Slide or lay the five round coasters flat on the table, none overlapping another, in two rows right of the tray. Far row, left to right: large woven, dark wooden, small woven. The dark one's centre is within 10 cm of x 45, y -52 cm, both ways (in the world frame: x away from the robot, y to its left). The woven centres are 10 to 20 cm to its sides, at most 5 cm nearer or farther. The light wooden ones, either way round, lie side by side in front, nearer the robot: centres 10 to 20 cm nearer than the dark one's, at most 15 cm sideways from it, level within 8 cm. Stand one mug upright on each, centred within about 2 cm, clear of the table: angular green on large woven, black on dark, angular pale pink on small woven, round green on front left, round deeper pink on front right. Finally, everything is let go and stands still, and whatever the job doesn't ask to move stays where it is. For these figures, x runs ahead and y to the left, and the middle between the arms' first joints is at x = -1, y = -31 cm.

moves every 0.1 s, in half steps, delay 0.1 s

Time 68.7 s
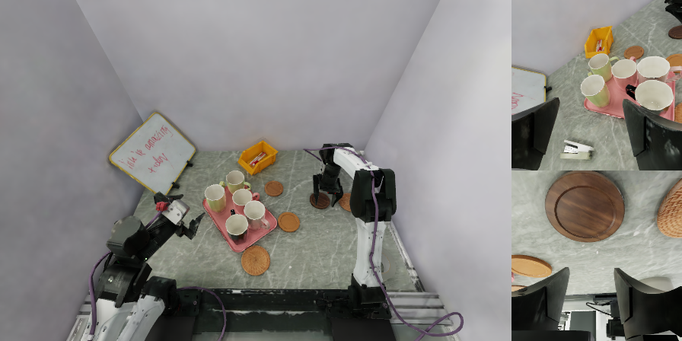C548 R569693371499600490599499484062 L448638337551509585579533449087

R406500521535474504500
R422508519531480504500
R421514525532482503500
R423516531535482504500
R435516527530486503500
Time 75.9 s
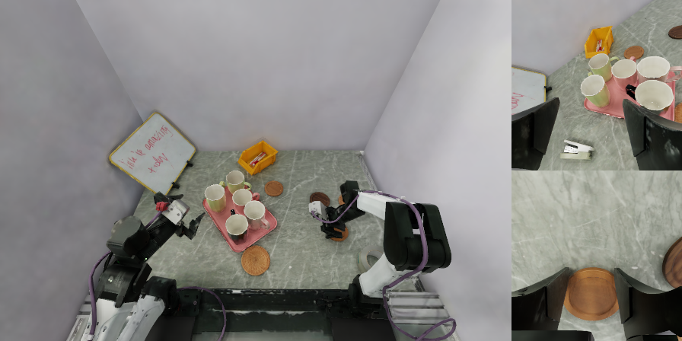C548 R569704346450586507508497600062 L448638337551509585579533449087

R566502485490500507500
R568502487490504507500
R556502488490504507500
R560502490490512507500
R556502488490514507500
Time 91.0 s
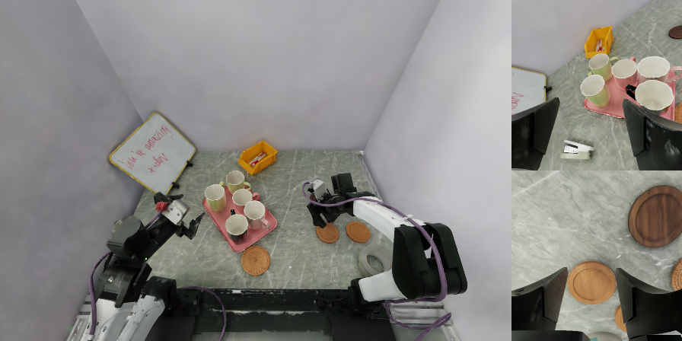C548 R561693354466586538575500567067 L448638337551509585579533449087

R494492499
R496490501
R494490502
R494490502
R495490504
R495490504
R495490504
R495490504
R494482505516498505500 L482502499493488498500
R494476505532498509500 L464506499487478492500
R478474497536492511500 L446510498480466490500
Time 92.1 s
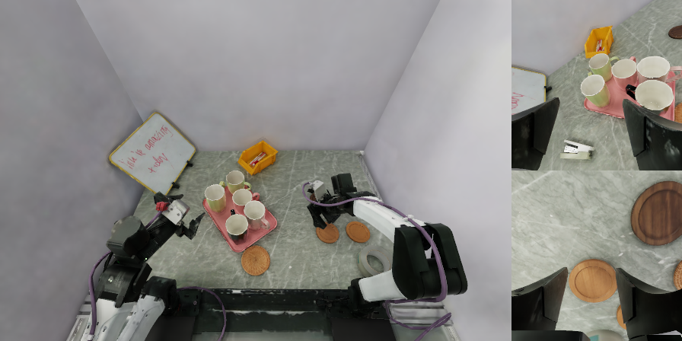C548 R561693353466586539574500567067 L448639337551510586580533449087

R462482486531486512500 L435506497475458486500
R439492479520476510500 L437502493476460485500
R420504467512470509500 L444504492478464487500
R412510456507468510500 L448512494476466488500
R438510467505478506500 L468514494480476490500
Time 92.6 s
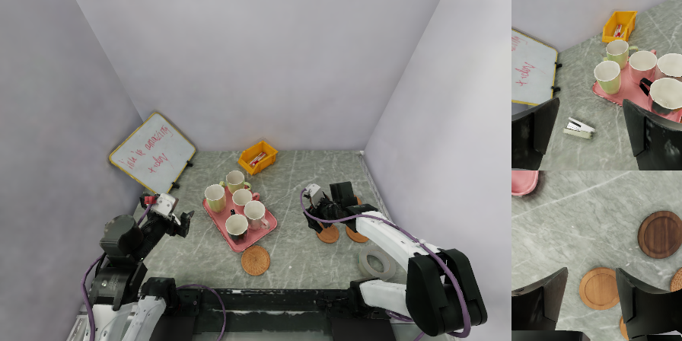C548 R553689350457577547566492575067 L438639337531517593591523465087

R440508467505480506500 L469512496480478490500
R438506467505480506500 L465510496483476490500
R423508455505474506500 L458506494482472489500
R441510465502480506500 L466504495486476491500
R443510468504482505500 L468504494486478491500
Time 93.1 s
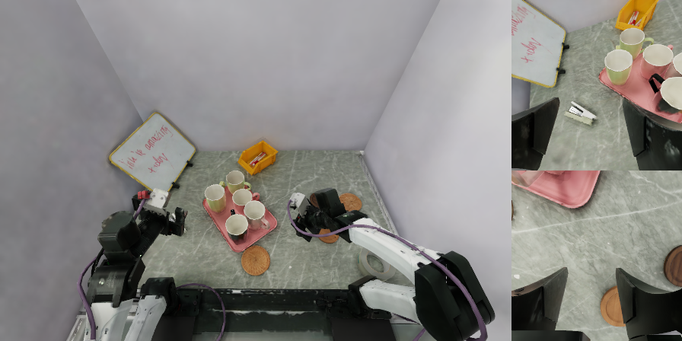C548 R538689342447575540551491586067 L431641337518525595596516477087

R440510467505482506500 L465506494483476490500
R425512457505474506500 L458504494482472489500
R444512465504480505500 L466502495486478491500
R446512471504484505494 L468504494486478491500
R442514469502482503494 L468506494484478492500
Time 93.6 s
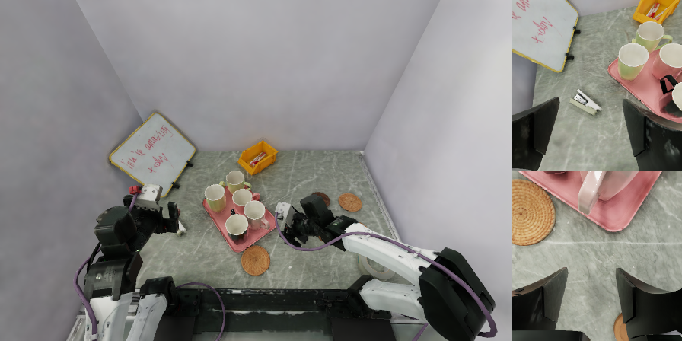C548 R526688335438572532536490593066 L425642337507532594599511489087

R427516460504476502500 L462504493483474490500
R444516469504482502500 L469502496486478491500
R442510476505484504500 L465504494486476491500
R437504480506482505500 L464504492484474489500
R420504470506476505500 L458502491484470489500
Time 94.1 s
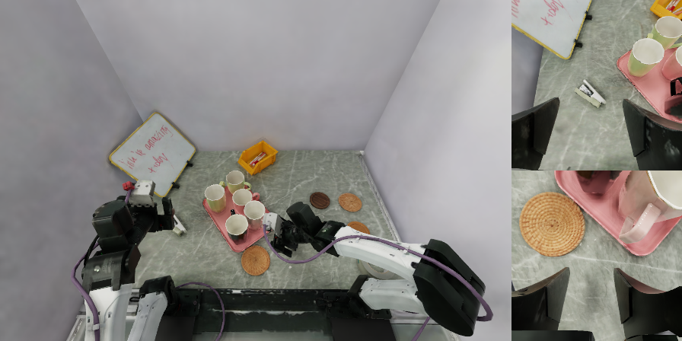C548 R514690327433571522521490597061 L419644337496541591600506502087

R410498467508472507500 L455502494482470489500
R405488474511472512500 L456506491482470489500
R402482476512470513500 L456506491482468489500
R401484475512468513494 L457506490483470490500
R398484471512466513494 L460504490483470490500
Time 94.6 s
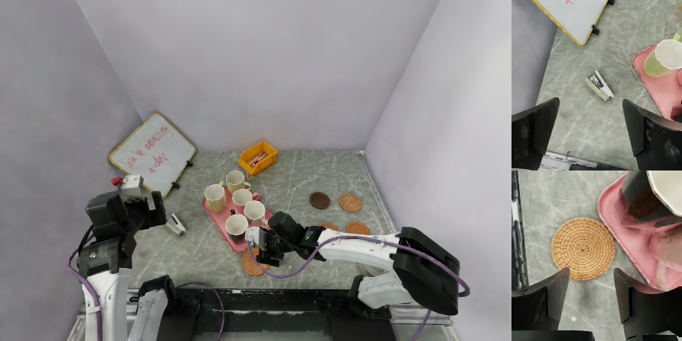C548 R500693318430571509502489599060 L411645337483551585598502519087

R399486469512464513500 L460502490483470490500
R401486465512464513500 L473500490490478493500
R400486463512462513500 L484498492494486495500
R400488460511462512500 L493496490498492497500
R403492461510460513500 L498494491
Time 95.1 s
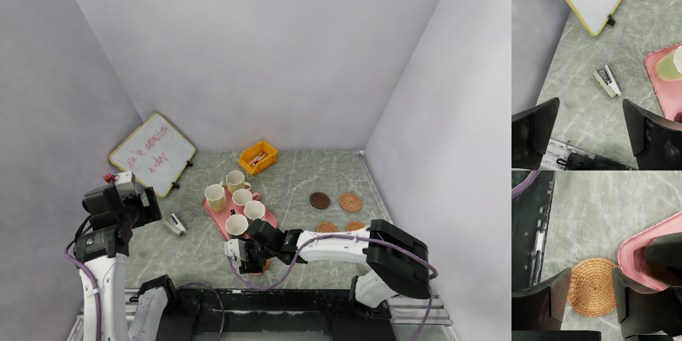C548 R482692310427569495479485597056 L405646336475558577595500531087

R407496460510458513500 L498492494
R437504473505468496500 L498492494
R462510486498476481500 L498490494
R492518499494486465500 L498490494
R517534502489492453500 L498490494
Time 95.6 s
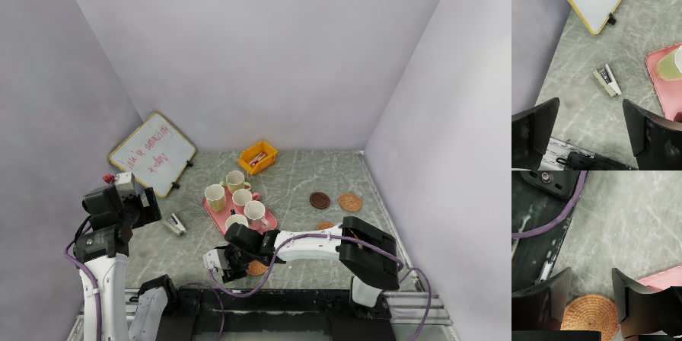C548 R469692306430570485464483592056 L405647336475558577595500531087

R543552500487494447500 L498490494
R555558503486496445500 L499490496
R552548503490496457500 L499490496
R546538505494496472500 L499492496
R541528511498498484500 L499494496
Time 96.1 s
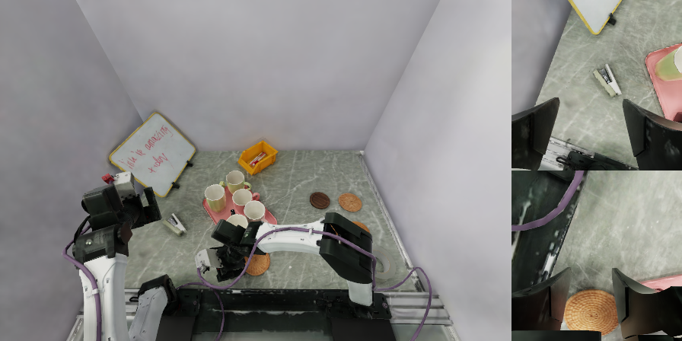C548 R472697305449583478459499591056 L405646336474558577595500532087

R535524516500500490500 L499494496
R533526518500500493500 L499494496
R535528514500500493500 L498494497
R537532512498498494500 L498494497
R533528510 L498494497
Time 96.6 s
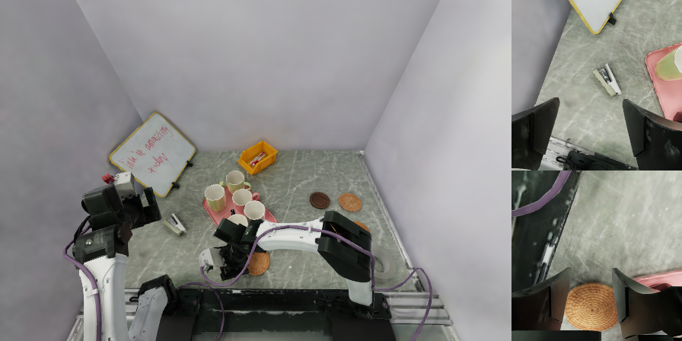C548 R476699307453585478459501591056 L405646336474559577595500532087

R526520511 L499494498
R518514507 L500494497
R512510503 L500494497
R511510504 L500494497
R510510503 L500496497
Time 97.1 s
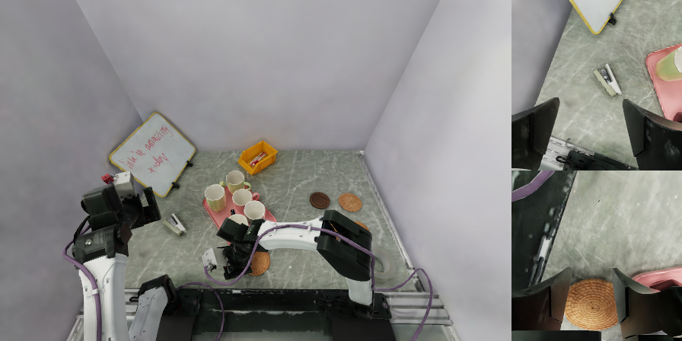C548 R478701308454586478459502591056 L405646336474558577595500532087

R511510502 L499494498
R511508504 L499496498
R511510502 L499496498
R511510502 L499496498
R511510502 L499496498
R511508502 L502496499
R512508503 L502496499
R510506503
R505504504
R507502502
R506502501
R506502501
R507504502
R506502501
R506504501
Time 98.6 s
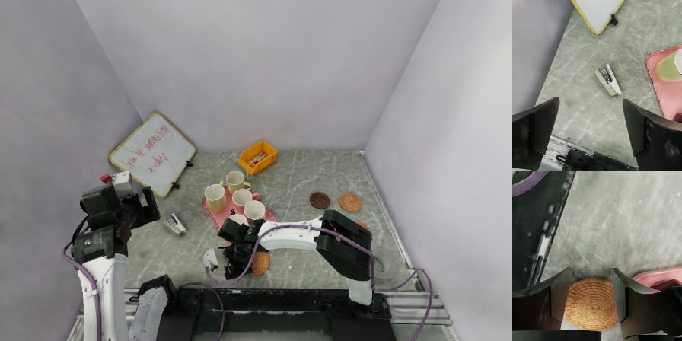C548 R479702308455586477458502591056 L405645335473558577594500533087

R507504502
R507502502
R507504502
R523516510
R537530520
R563528530
R574514539
R572514533
R582514533501500494500
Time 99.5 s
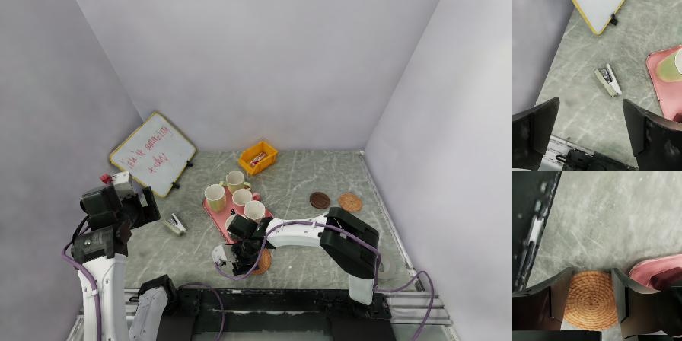C548 R485704312452584477459501591055 L405645335473558577594500533087

R587512529500498493500
R580512520500498493500
R589512525498498491500
R590510523497496492500
R578510514497494492500
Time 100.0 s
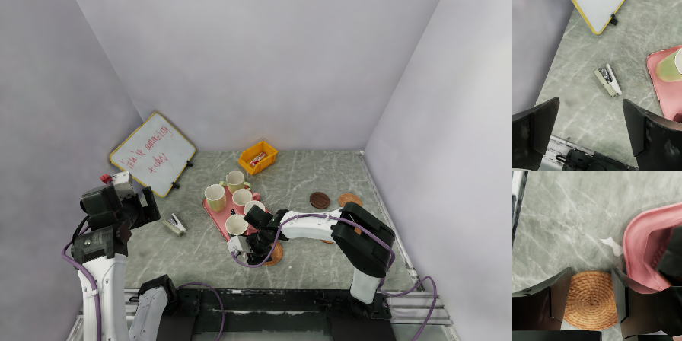C548 R496704319451584479460500592055 L405645335473558577594500533087

R589510518497496492500
R590510517497494492500
R579510508495494494500
R586508515495496494500
R588508514496494495500
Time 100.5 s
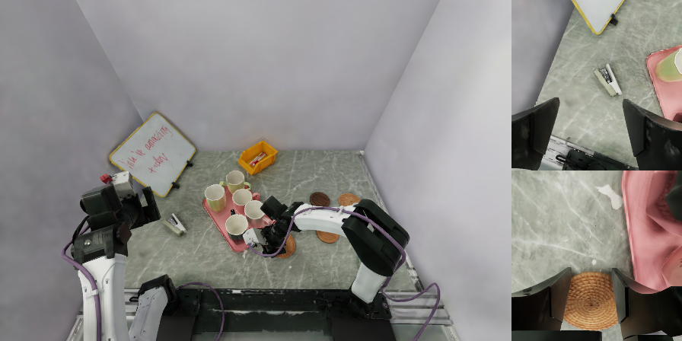C548 R509704326451585480461500592055 L405645335473558577594500533087

R576508505496494495500
R578508507494494495500
R572508503494492495500
R558506497494492495500
R544506492494494495500
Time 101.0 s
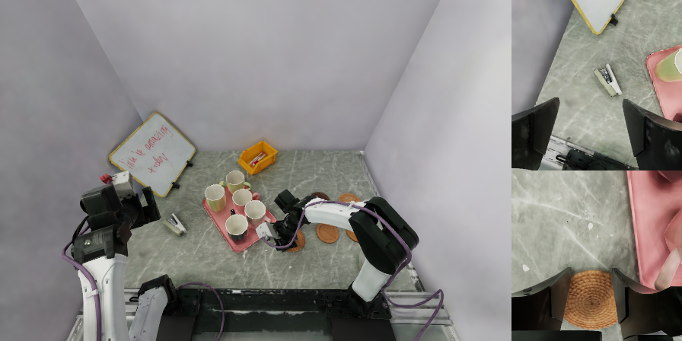C548 R520704332451585481461498592055 L405645335473558577594500533087

R520482480494494495500
R508456474494494495500
R500432473495496496500
R490412480
R491432484
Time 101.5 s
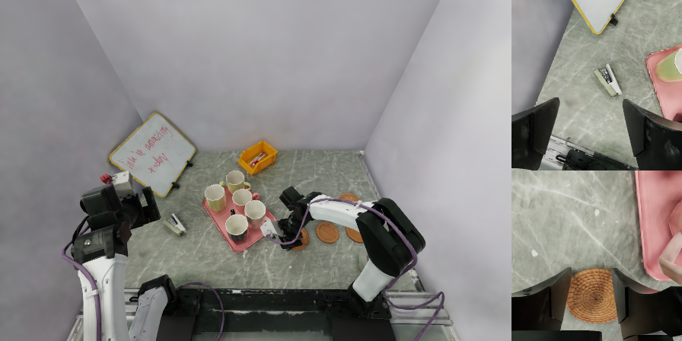C548 R522699331452585479459499591055 L405645335473558577594500533087

R500462483494500495500
R508488481490502493500
R510496483490502493500
R506496488494502495500
R503496490495502496500
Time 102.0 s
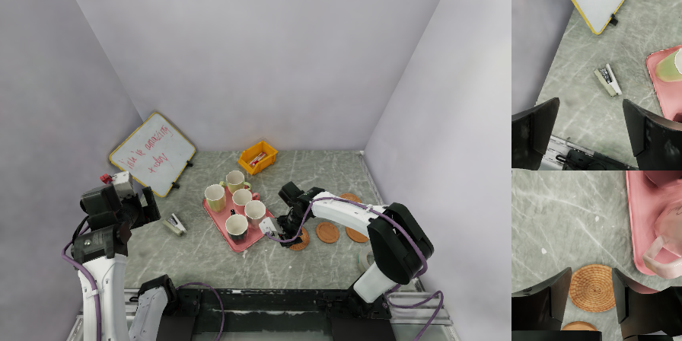C548 R521693330452585479458499591055 L405645335473558577594500533087

R502496493495502496500
R502496493495502496500
R502496493495502496500
R501496492495502496500
R502496493495502496500
R501496494
R499494496
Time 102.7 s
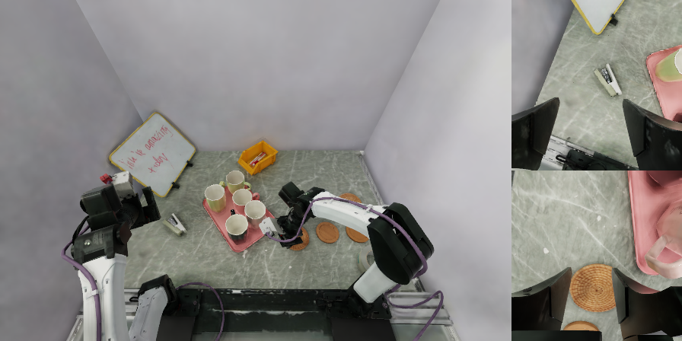C548 R522693330452585478458500591055 L405645335473558577594500533087

R498496497
R498496497
R499496496
R499496496
R500496497
R499496496
R498496497
R499496498
R499496498
R502498493494516495500
R507498490488532491500
R512500486486544488500
R515500484486552485500
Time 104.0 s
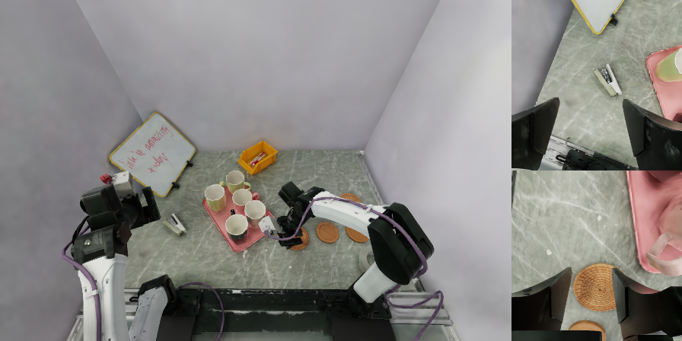C548 R522692329452585479465504594055 L405645335473558577594500533087

R518504481486556485500
R520508480485558484500
R521510482485558484500
R520510483485560484500
R520510483485560484506
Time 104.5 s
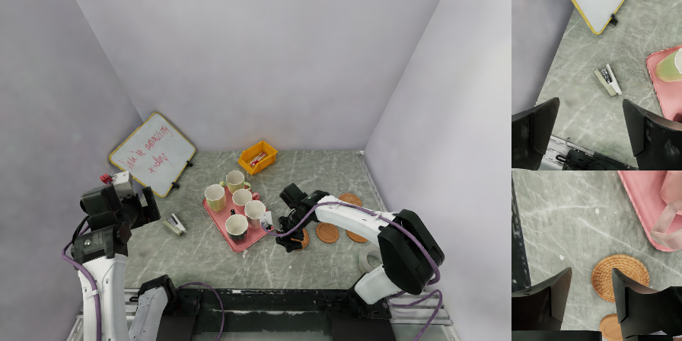C548 R524691326454588487495512599055 L405645335473558577594500533087

R520510483485560484506
R519510486486560485506
R519510486486560485500
R521512484486560485500
R519510486486560485500
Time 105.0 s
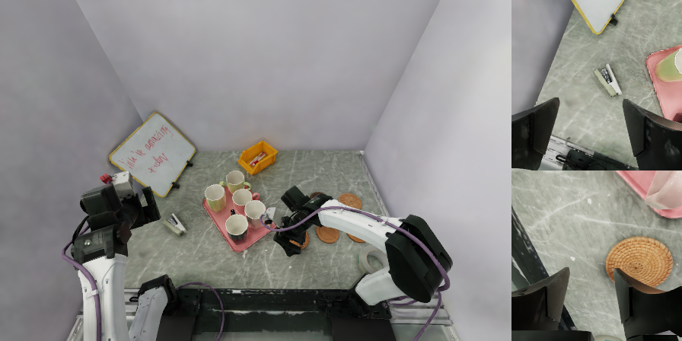C548 R527691324458591494529520594062 L405645335473558577594500533087

R519510486487560482500
R519510486487558482500
R521512482487558482506
R526512481487560482506
R526512478484560482506
